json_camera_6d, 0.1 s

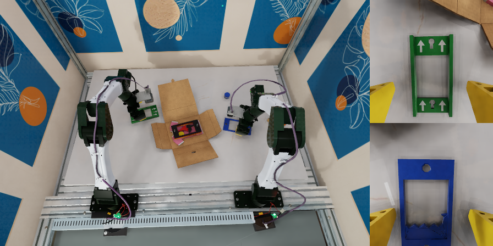R 271 1 1073, -31 38 87, 23 -86 46, 92. L -221 -73 1089, 35 38 86, 29 83 -48, 92. Camera 956, -2 -50 -86
{"right": {"position": [0.271, 0.001, 1.073], "rotation": [-0.923, -0.341, -0.176, 0.229, -0.858, 0.461], "gripper": 0.092}, "left": {"position": [-0.221, -0.073, 1.089], "rotation": [0.892, -0.415, -0.178, 0.289, 0.828, -0.481], "gripper": 0.092}}

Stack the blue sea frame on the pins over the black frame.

{"right": {"position": [0.270, 0.014, 1.078], "rotation": [-0.925, -0.340, -0.173, 0.221, -0.848, 0.482], "gripper": 0.091}, "left": {"position": [-0.221, -0.073, 1.089], "rotation": [0.892, -0.416, -0.177, 0.290, 0.827, -0.482], "gripper": 0.093}}
